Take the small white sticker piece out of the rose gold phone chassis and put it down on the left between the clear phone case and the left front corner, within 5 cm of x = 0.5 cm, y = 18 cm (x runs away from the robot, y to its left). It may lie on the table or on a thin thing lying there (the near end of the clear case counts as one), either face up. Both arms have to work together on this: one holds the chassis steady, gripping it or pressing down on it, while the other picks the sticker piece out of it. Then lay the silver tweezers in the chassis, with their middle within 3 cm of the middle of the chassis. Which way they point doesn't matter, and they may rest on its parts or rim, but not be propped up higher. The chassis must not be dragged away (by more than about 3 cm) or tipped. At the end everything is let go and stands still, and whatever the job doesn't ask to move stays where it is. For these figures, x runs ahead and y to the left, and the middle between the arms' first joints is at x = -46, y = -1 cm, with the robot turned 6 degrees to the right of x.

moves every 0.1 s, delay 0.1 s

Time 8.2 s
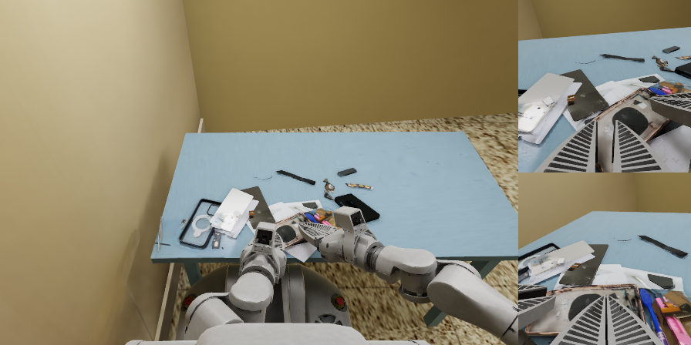C546 R530690386447549569583513555000e623636256 L512688373514556582599500484020e445663254

R500504504 L501501503
R500505503 L501501503
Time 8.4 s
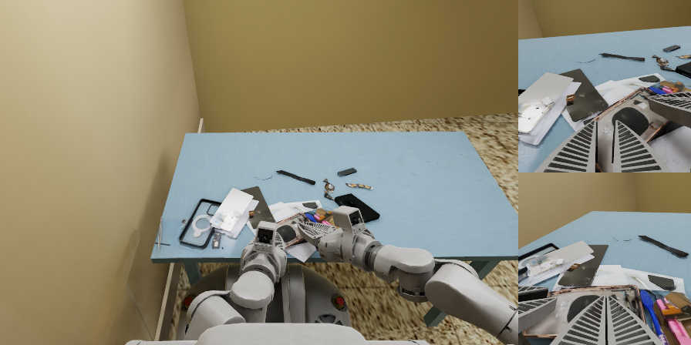C546 R530690387447548569583513554000e622637257 L512688374514557581599500484020e446664254

R500506502 L501503503499500500500
R500506501 L501503503
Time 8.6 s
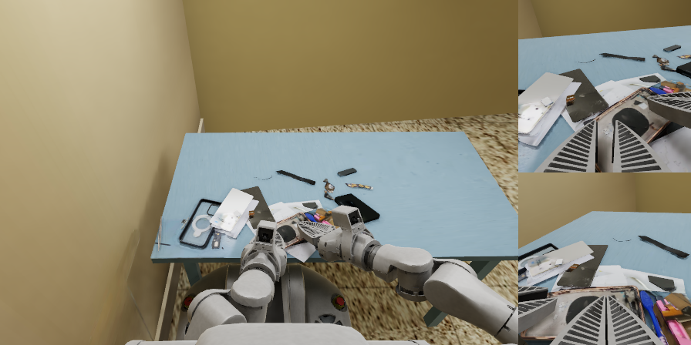C546 R530691387447548569583513554000e622637257 L512688375513557581599500484020e446664255

R499505501 L501502503
R499506501 L501502503
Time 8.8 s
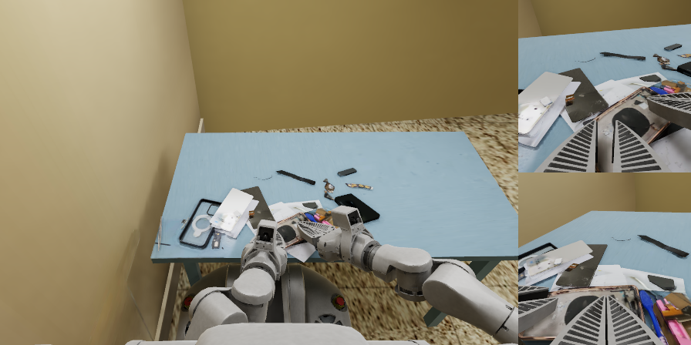C546 R529692387447548569583513554000e622638257 L512689375513557581599500484020e446664255

R499505502 L501502502499500499500
R500505501 L501501502
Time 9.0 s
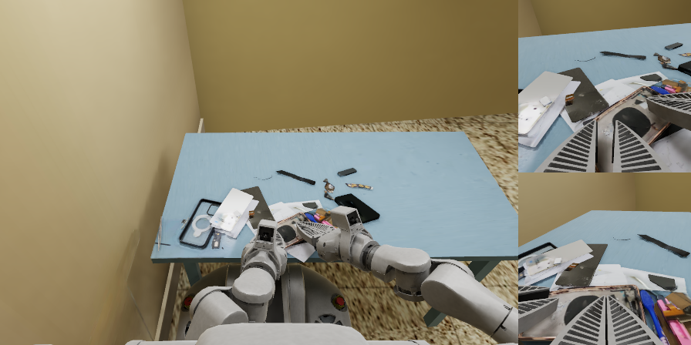C546 R529692388447549570583513554000e621638258 L512689376513558581599500484020e447664256

R500505500 L501502502
R499505500 L501502502
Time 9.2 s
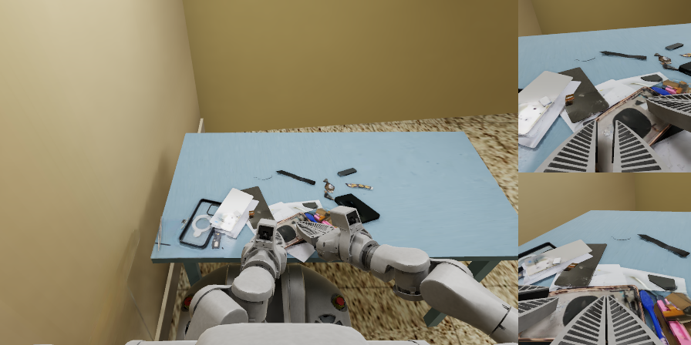C546 R529693388447549570583513554000e621638258 L512690376513558580599499484020e447664256

R499504500 L501502502
R499504500 L502502503
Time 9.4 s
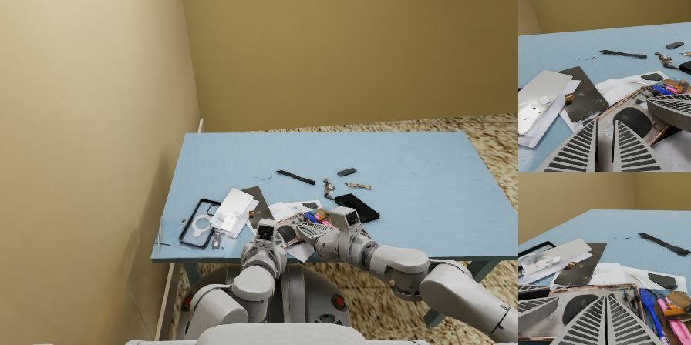C546 R529693388447549570583513554000e621639258 L512690376513558580599500484020e447664256

R499505500 L502501503
R499504500 L501500502
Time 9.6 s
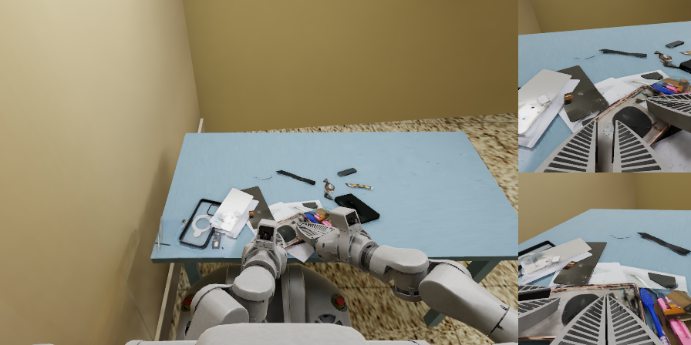C546 R529694388447549570583513554000e621639258 L513691376513558580599500484020e447664256

R500504500
R499504500
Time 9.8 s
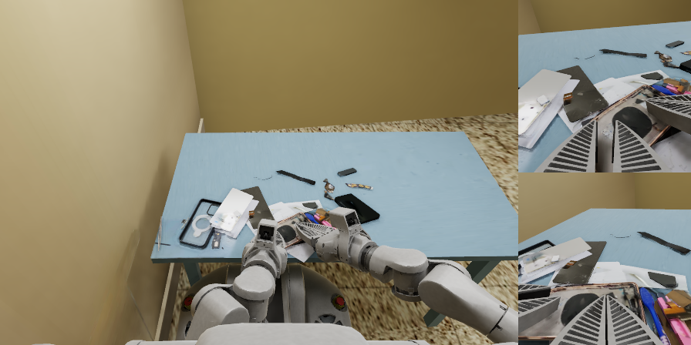C546 R529694388447549569583513554000e620639258 L513691376513558580599500484020e447664257

R499504500
R500504499
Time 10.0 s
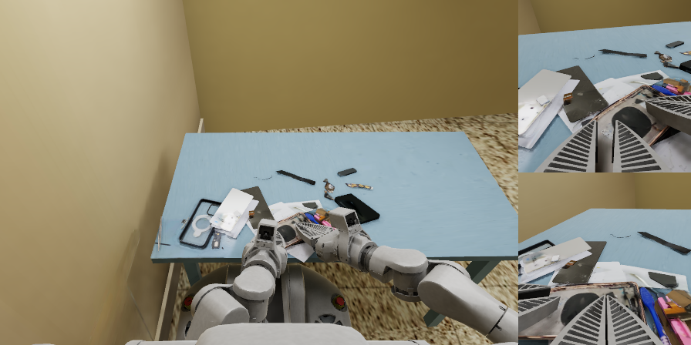C546 R529694388447549570583513554000e620639258 L513691377513558580599499484020e447664257

R500503499
R500503499
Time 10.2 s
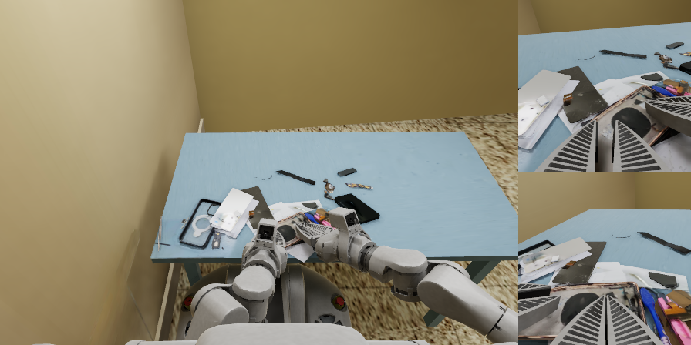C546 R529694388447548570583513554000e620639258 L513691377514558580599499484020e447664257

R500503499
R500503499
R500503499
R500503499
R500503499
R500503499
R500503499
R501502499
R501502499
R501502499
R501502499 L500502501
R500502499 L500504502
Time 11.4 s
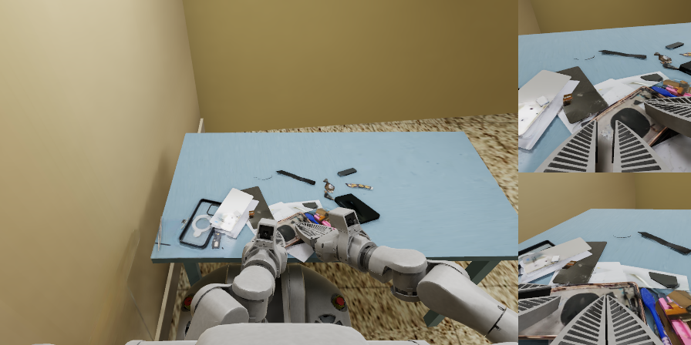C546 R529694388447548570583513554000e620639258 L513691377514558580599499484020e447664257

R500502499 L500503502
R501502499 L500502502
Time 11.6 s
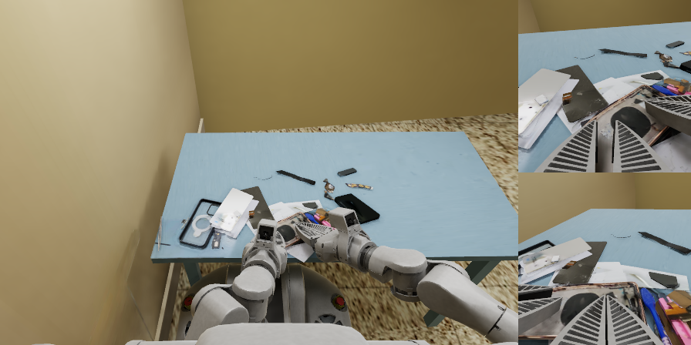C546 R529694388447548570583513554000e620639258 L513692377514558580599499484020e446664257

R501502499 L499502503
R500502499 L499502503
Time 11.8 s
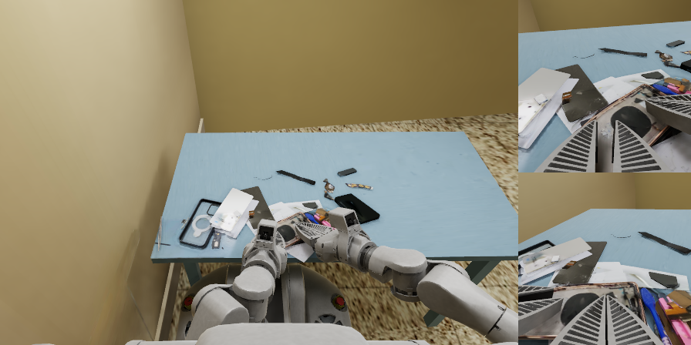C546 R529694388447548570583513554000e620639258 L513692377514558580599499484020e446664257

L499502502
L500502502
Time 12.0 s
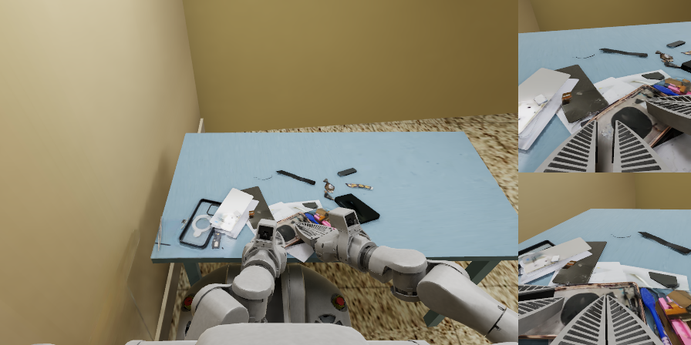C546 R529694388447549570583513554000e620639258 L513692378514558580599499484020e446664257

L499502501
L499502500
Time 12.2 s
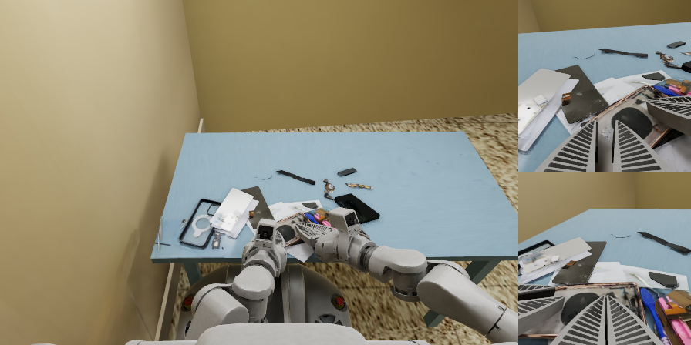C546 R529694388447549570583513554000e620639258 L513692378514558581599499484020e446664257

L499502500
L499502500
hold
L499502500
hold
L499502500
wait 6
L499499500
L499497500
L499497500
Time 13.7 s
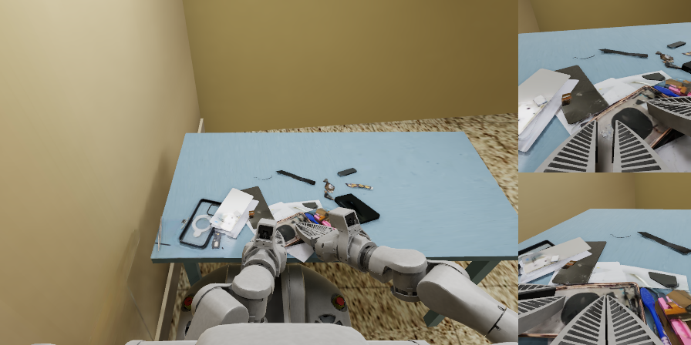C546 R529694388447549570583513554000e620639258 L513692378514558580599499484020e446664257

L499498502
L499500502
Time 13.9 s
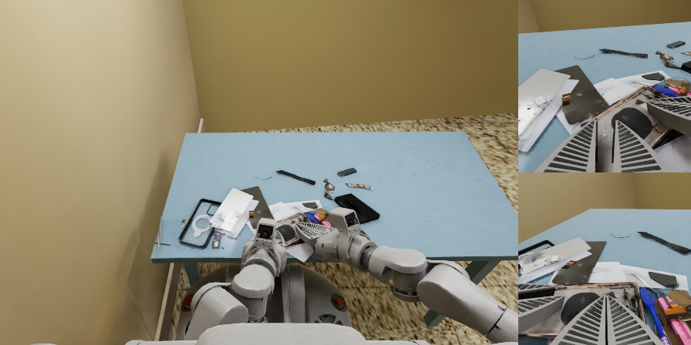C546 R529694388447549570583513554000e620639258 L513692378514558580599499484020e446664257

hold
L500502500
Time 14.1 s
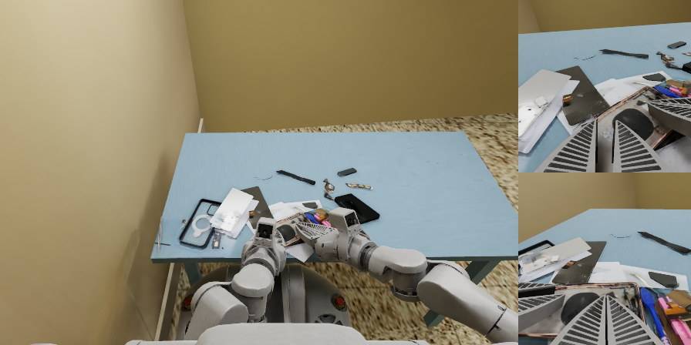C546 R529694388447549570583513554000e620639258 L513692379514558580599499484020e446664258

hold
L500502500
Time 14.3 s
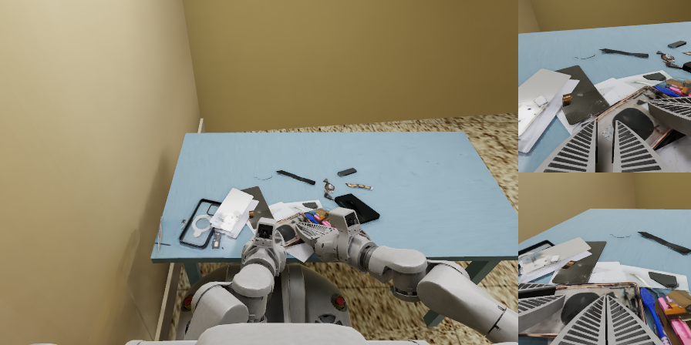C546 R529694388447549570583513554000e620639258 L513692379514558580599499484020e446664258

L500502500
L500502500
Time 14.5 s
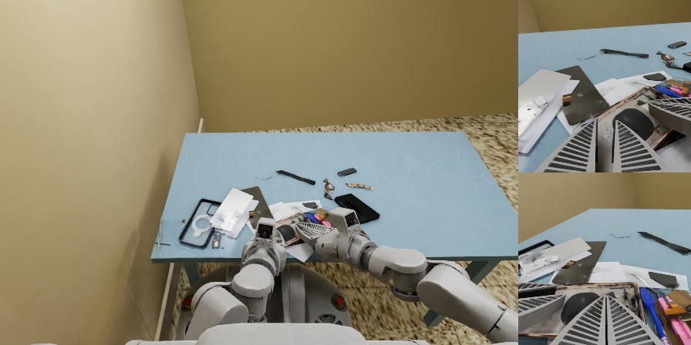C546 R529694388447549570583513554000e620639258 L513692379514558581599499484020e446664258

L500502499
L500502499
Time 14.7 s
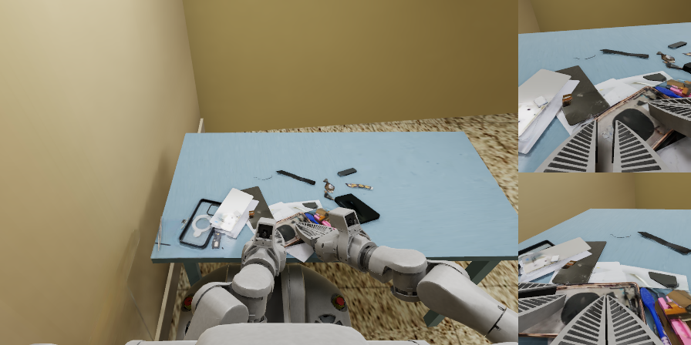C546 R529694388447549570583513554000e620639258 L513692379514558581599499484020e446664258

L500502499
L500502499
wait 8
L500502499500500501495
L500502499500500501495
L499502499499500501494
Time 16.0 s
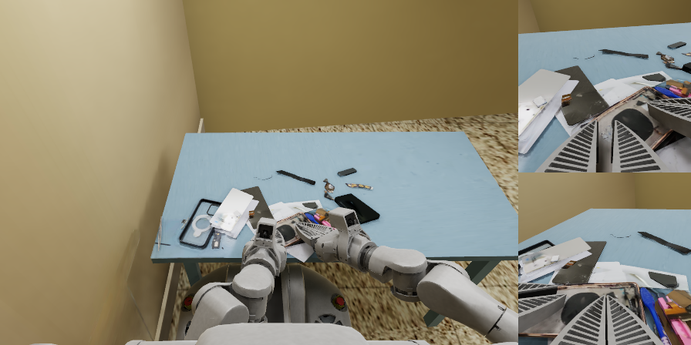C546 R529694388447549570583513554000e620639258 L513692379514557581599498484015e446664258

L498502500499500501495
L498502500500500501495
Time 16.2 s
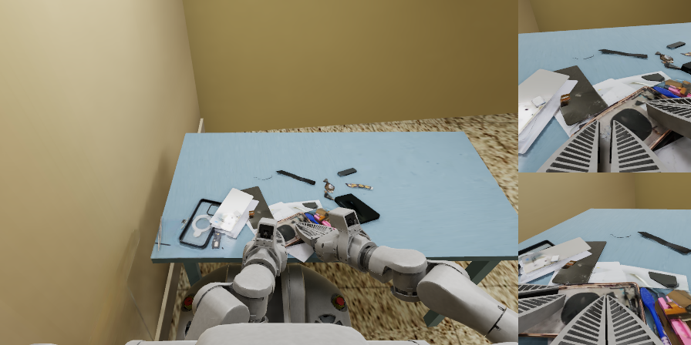C546 R529694388447549570583513554000e620639258 L514693379514558580599498484010e446664258

L497501500500499501495
L496501500500499501495
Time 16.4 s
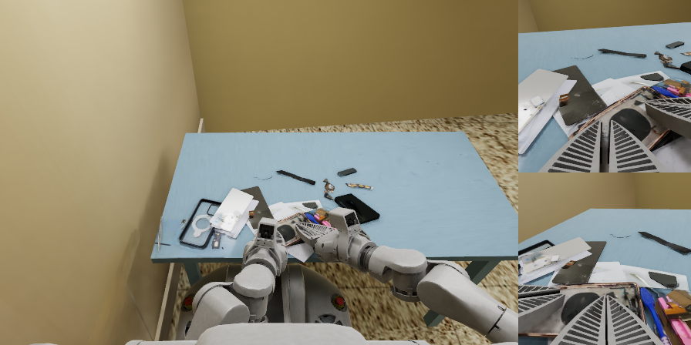C546 R529694388447549570583513554000e620639258 L513693379514558580599498484003e446664258

L497501500
L498501499
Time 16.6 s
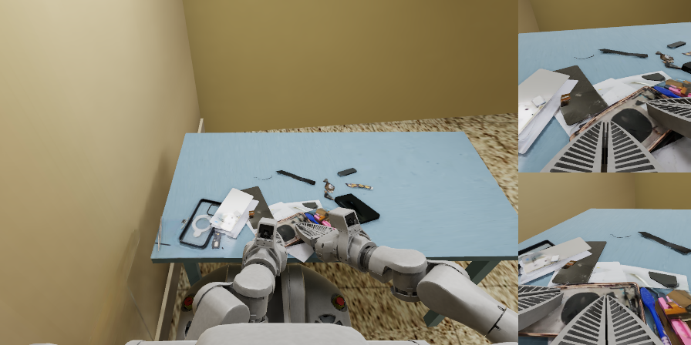C546 R529694388447549570583513554000e620639258 L513693379514558581599499484003e446664258

L498501499
L498495499500500500507
L499488500
L500475500502502500500
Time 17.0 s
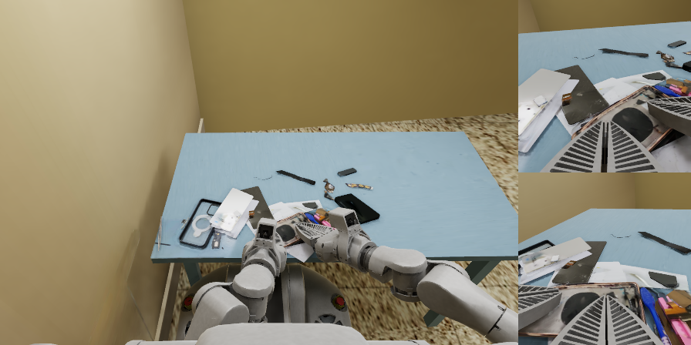C546 R529694388447549570583513554000e620639258 L512692378513558580599499484003e447664258

L502464501504504499500
L502475501503503499500
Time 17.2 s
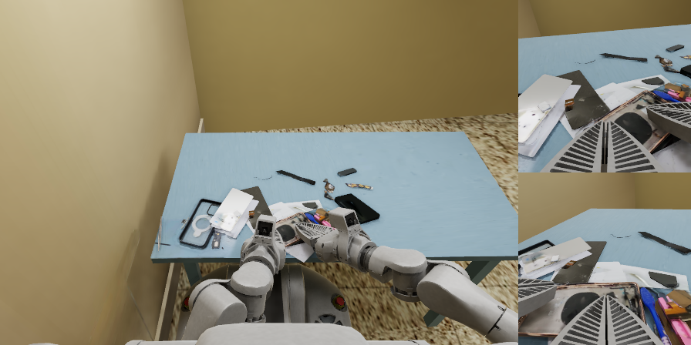C546 R529694388447549570583513554000e620639258 L512685378515556581598500482003e447664259

L501490501
L502497501
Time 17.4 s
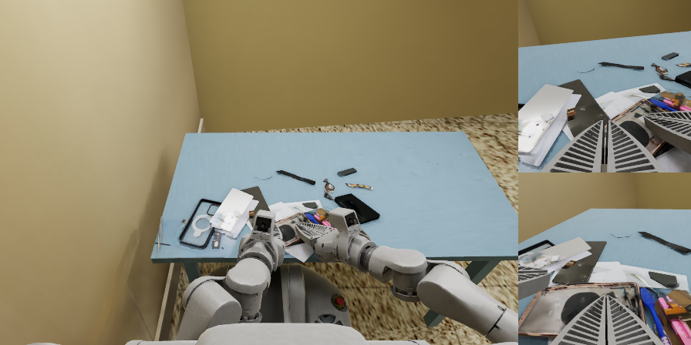C546 R529694388447549570583513554000e620639258 L512683378516556582598500481003e446664259

L502497501
L503497501
L503497500
L502498500
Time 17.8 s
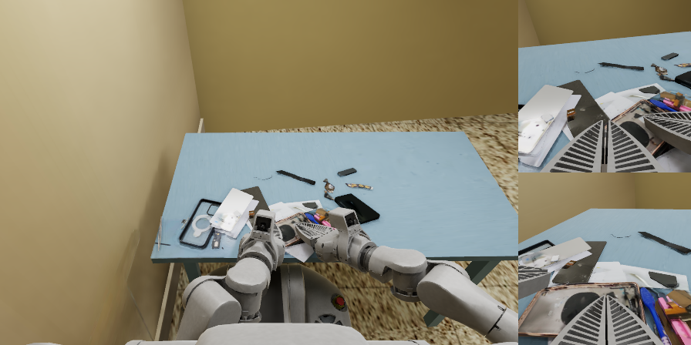C546 R529694388447549570583513554000e620639258 L512683379516556582598500481003e446664259

L501499500
hold
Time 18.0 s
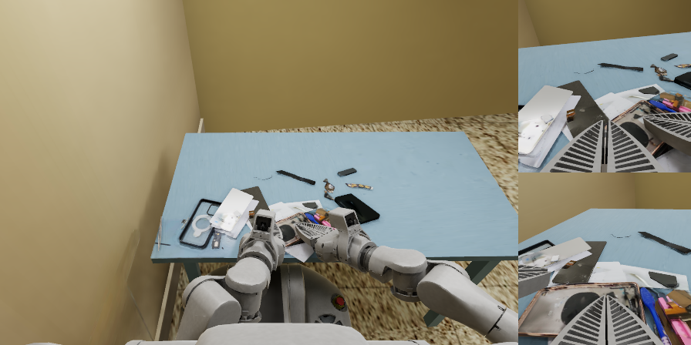C546 R529694388447549570583513554000e620639258 L512683378516555582598499481003e446664259

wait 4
L488501501500497498500e498499492
L454506501500488496500e495497472
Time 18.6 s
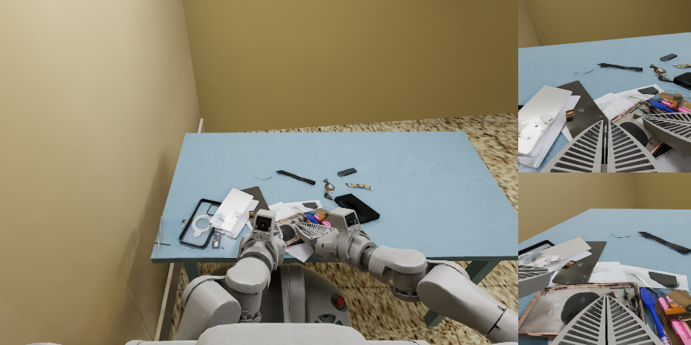C546 R529694388447549570583513554000e620639258 L511683379516555582598498482003e446664257

L412513496500478495500e491492447
L380518485500473497500e489485431
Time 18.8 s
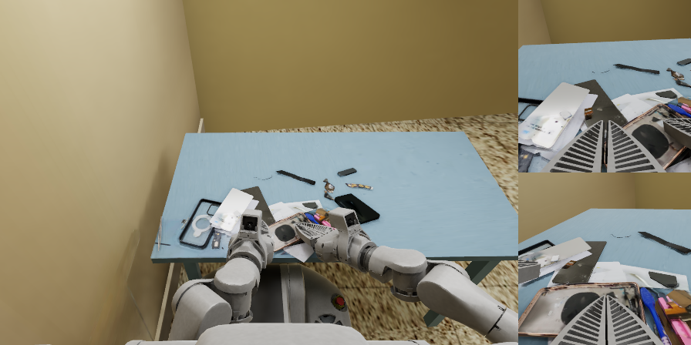C546 R529694388447549570583513554000e620639258 L494684380505554584600495497003e444662249

L371515472500473500500e489477427
L387508465501478503500e491475436
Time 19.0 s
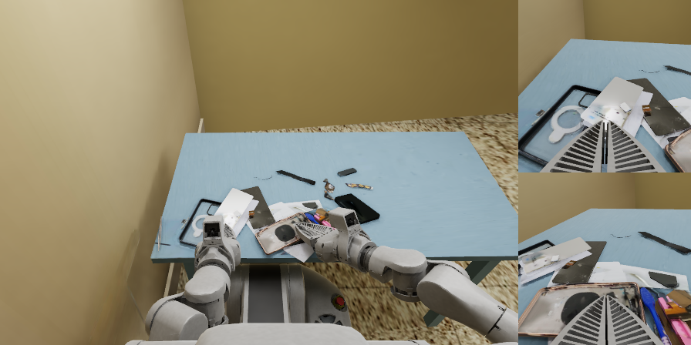C546 R529694388447549570583513554000e620639258 L467687376489554584598495516003e441659236

L426503472501486503500e494480457
L470502485500494502500e498490480
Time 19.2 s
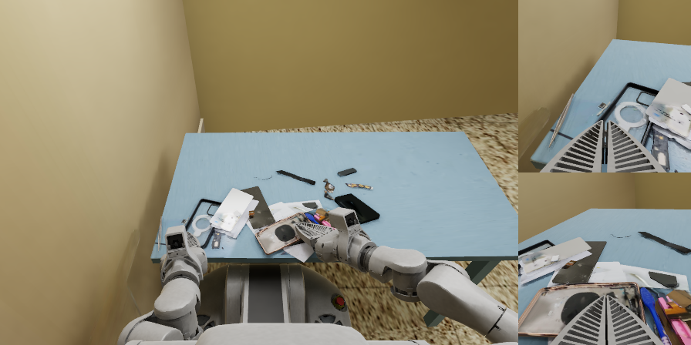C546 R529694388447549570583513554000e620639258 L451687370478552582596497527003e440655227

L494501495
hold
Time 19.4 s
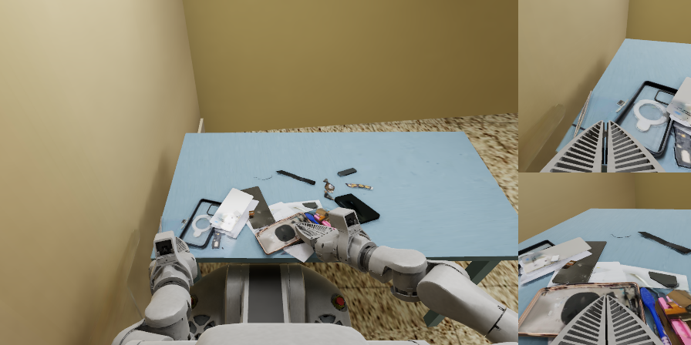C546 R529694388447549570583513554000e620639258 L449688369477552582596498528003e440654225

hold
hold
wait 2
